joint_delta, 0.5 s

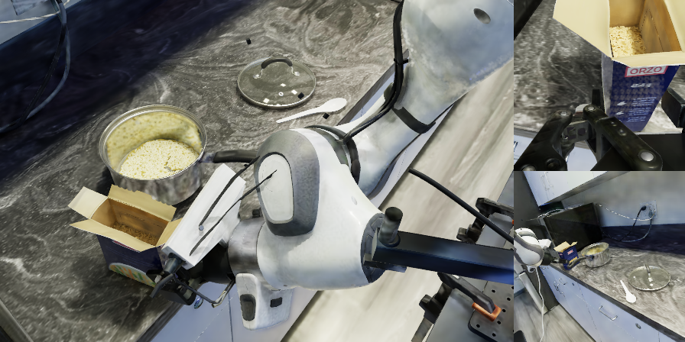R joints 30 25 7 -121 -125 151 -39, 561 376 61, 80 15 -58, 18 -98 0, 62. Camera 226 634 699, 38 -55 -75, -83 -56 0

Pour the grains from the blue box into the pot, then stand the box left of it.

R507457505456525498486501
